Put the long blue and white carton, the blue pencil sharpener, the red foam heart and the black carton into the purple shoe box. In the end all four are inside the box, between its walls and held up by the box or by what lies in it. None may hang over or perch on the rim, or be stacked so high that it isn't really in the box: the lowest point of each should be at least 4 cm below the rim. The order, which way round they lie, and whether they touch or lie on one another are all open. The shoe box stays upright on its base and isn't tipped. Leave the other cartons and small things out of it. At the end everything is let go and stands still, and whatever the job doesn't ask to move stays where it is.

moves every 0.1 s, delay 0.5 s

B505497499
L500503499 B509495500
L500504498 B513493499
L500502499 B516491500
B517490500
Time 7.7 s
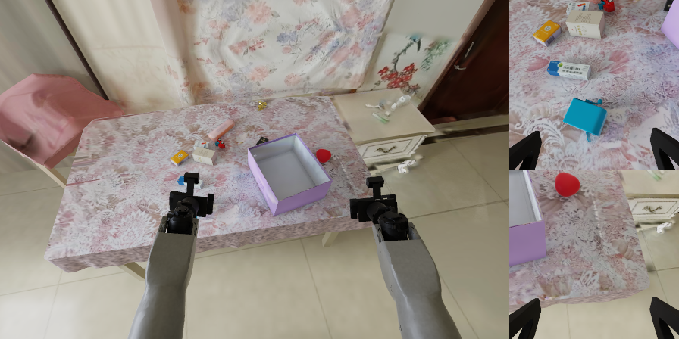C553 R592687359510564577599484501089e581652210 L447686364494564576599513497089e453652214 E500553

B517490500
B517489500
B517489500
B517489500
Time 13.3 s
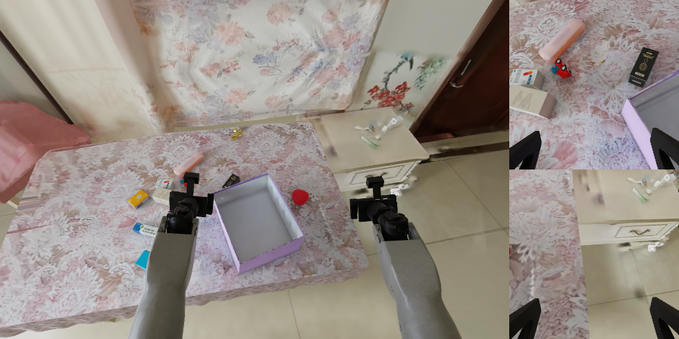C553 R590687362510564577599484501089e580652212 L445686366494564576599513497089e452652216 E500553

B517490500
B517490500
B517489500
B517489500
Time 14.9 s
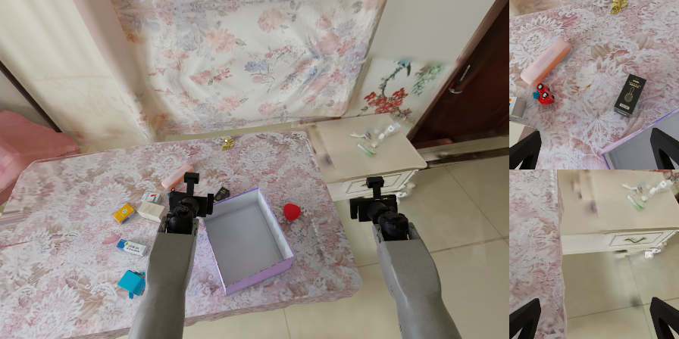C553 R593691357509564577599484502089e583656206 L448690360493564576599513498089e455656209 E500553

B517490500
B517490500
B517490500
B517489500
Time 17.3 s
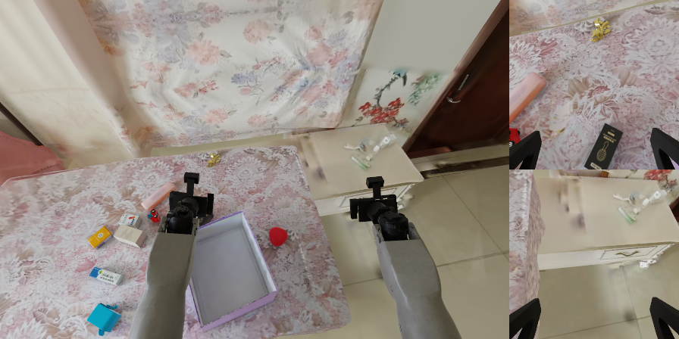C553 R594689361511564576599484500089e581654211 L449688367495564576599513496089e453654216 E500553

L488501485
L481503475
L475504470
L474504468499501500500
L476504468498502500500
L475503468498503500500
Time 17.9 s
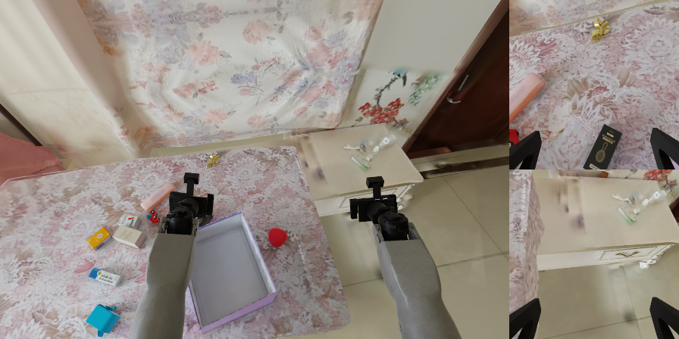C553 R594689360511564576599484500089e581654210 L448688364495564576599512496089e452654213 E500553

L475502469498503501500
L475502469497503501500
L476502469497503500500
L476501469497504499500
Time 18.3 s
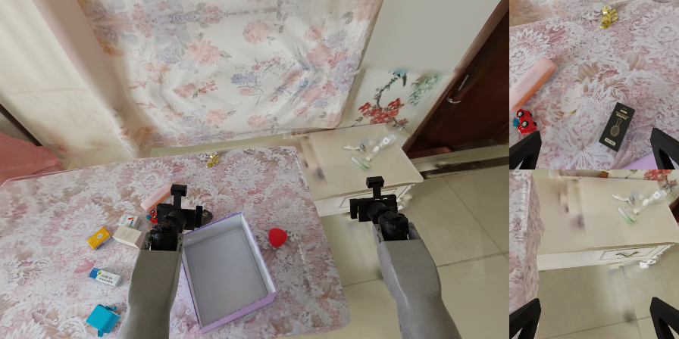C553 R594689360511564576599484500089e581654210 L439690353496565576599512494089e446653203 E500553

L475502468497504500500
L475502468497504501500
L476502469497504500500
L477502469497504500500
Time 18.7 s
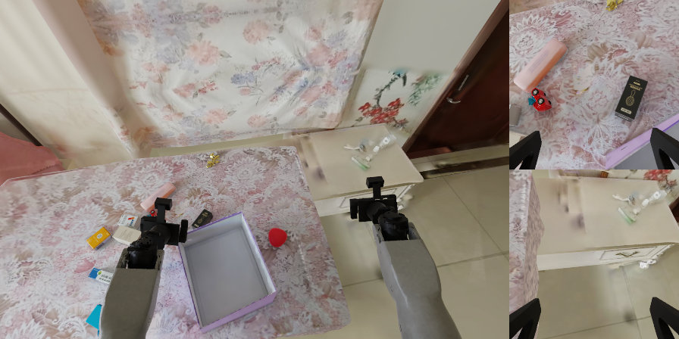C553 R594689360511564576599484500089e581654210 L430690342500568574599511490089e438649193 E500553

L476502469497504500500
L477502469496504500500
L477502468496504500500
L477501469497504500500
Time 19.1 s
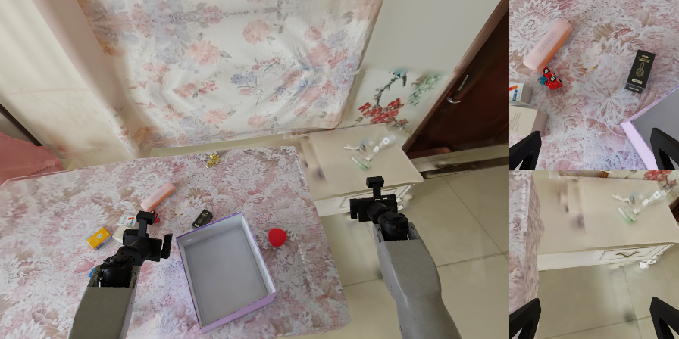C553 R594689360511564576599484500089e581654210 L421691330505570571598510484089e429644184 E500553

L477501469497504500500
L477503469497504500500
L477502469497504500500
L477503468496504499500e481478481
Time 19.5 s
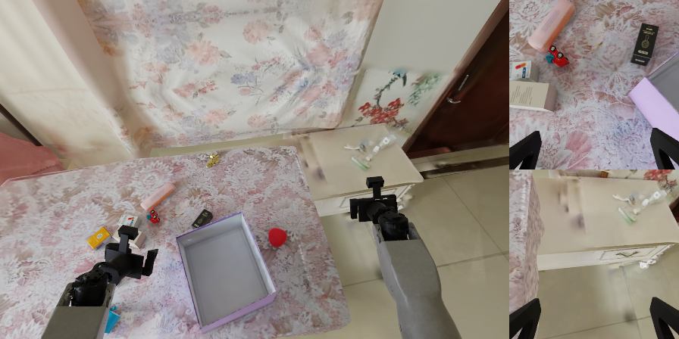C553 R594689360511564576599484500089e581654210 L411691319509573567597508479089e421638175 E500553

L477503468496504499500
L477504469496504500500
L476505468497504500500
L478506468497504500500
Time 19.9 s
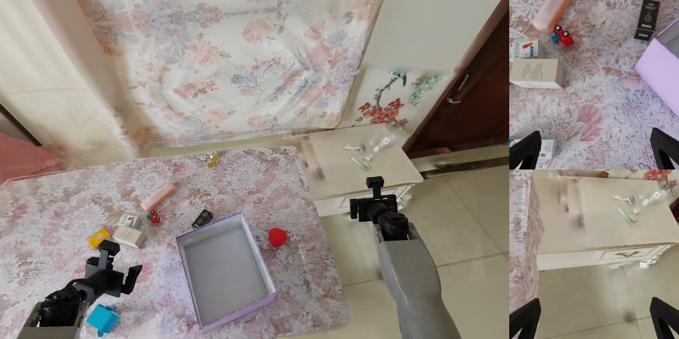C553 R594689360511564576599484500089e581654210 L403691308513575565596507473089e414631167 E500553

L477507468496504500500e500490487
L477508468496504500500e504494489
L476508470497503500500
L481512470497503498500
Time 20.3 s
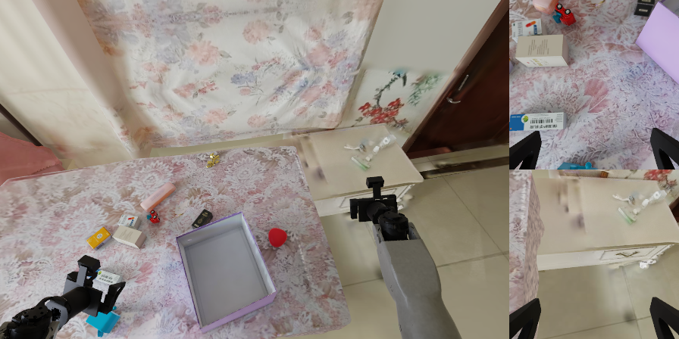C553 R594689360511564576599484500089e581654210 L394692297518577561594504467089e409623161 E500553

L480516468496503499500e507498492
L481521475498502500500e512508499
L485524483499500500500
L496520490
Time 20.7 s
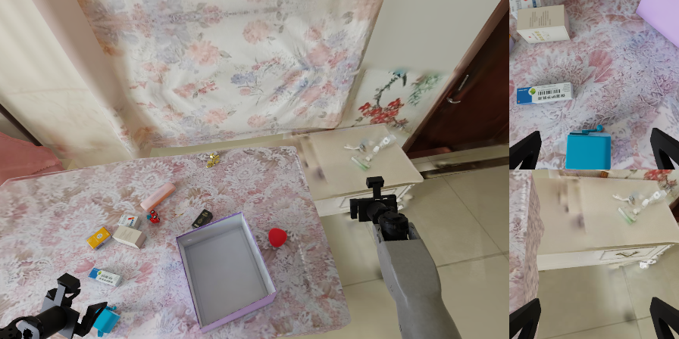C553 R594689360511564576599484500089e581654210 L385694286521579557592503462089e408619157 E500553

L498517496e512513507
L498516500e515517510
L500516505
L502513502
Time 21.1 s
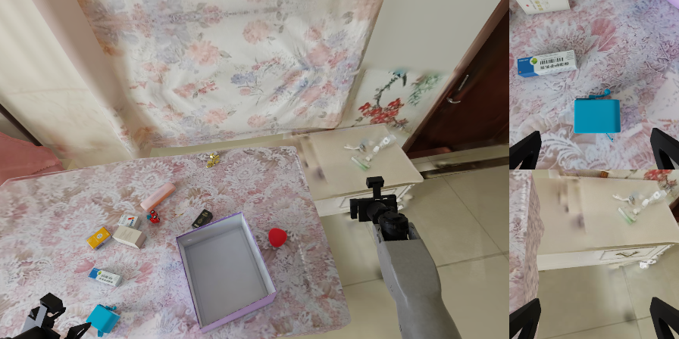C553 R594689360511564576599484500089e581654210 L377701275523581553591501459089e410619155 E500553

L501512500500501500500
L500509501e510511507
L501509501e512512507
L503508504
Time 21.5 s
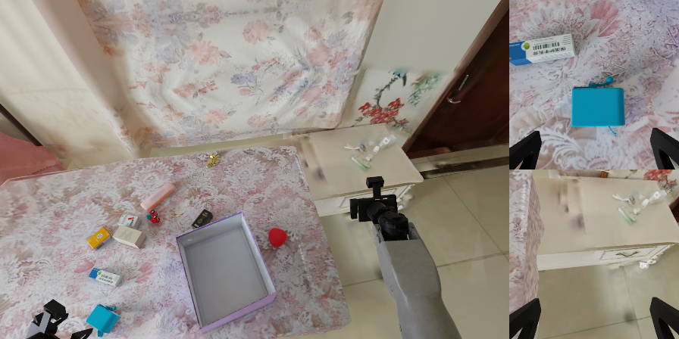C553 R594689360511564576599484500089e581654210 L376707275523582552591501458089e412623157 E500553

L502507503
L501507502
L501506501
L501503501e506506504
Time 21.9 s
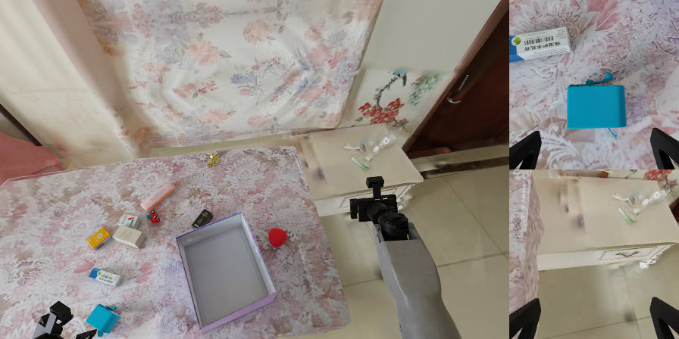C553 R594689360511564576599484500089e581654210 L376712274524582552590500457089e414626160 E500553

Le506505503
hold
hold
hold
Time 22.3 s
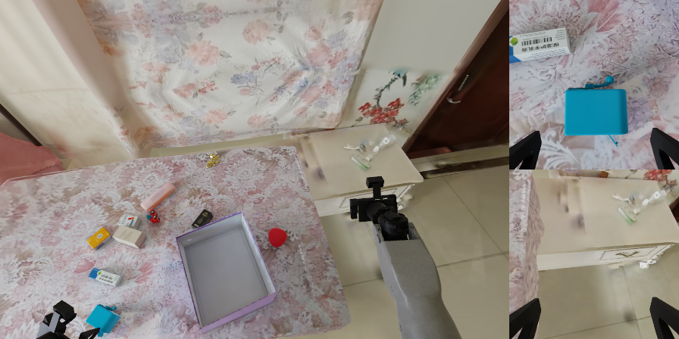C553 R594689360511564576599484500089e581654210 L377714275525582552591500458089e417628161 E500553

hold
L501506502
L502512504500499500500
L503522507499497500500
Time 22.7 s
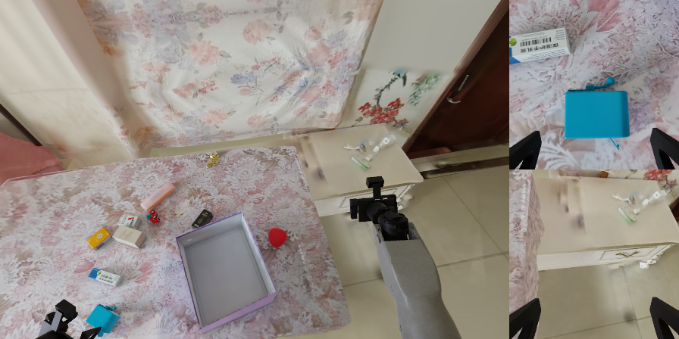C553 R594689360511564576599484500089e581654210 L377715276524582552590501457089e418630162 E500553

L506526509
L505520507
L502515506
L500514505
L500513506
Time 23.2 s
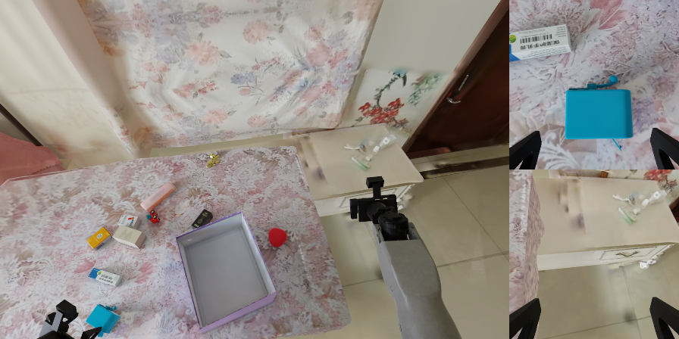C553 R594689360511564576599484500089e581654210 L377718277523582552591500459089e418631164 E500553

L502510504
L501507504
L500507503
L501508502
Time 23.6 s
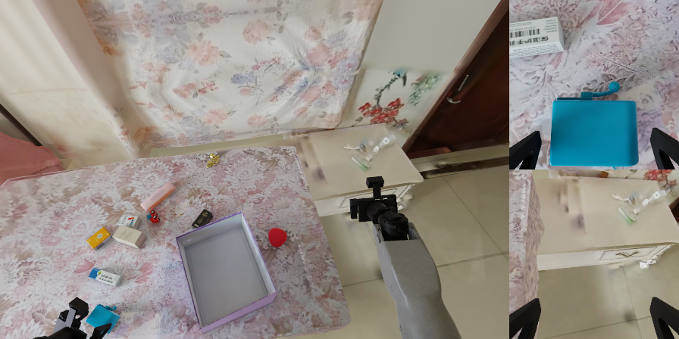C553 R594689360511564576599484500089e581654210 L378726279523582552592500460089e420634168 E500553

L501506502
L500505502
L500506502
L501506502500499500492
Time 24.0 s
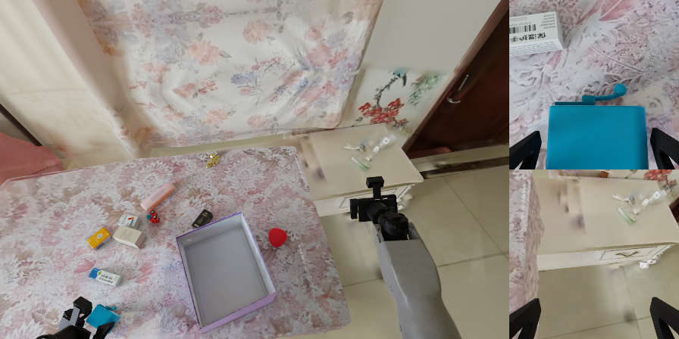C553 R594689360511564576599484500089e581654210 L379729280523582552592500460089e420635170 E500553

L501504501500499500492
L501502501500500500485
L500502500500500500485
L500501500500500500485
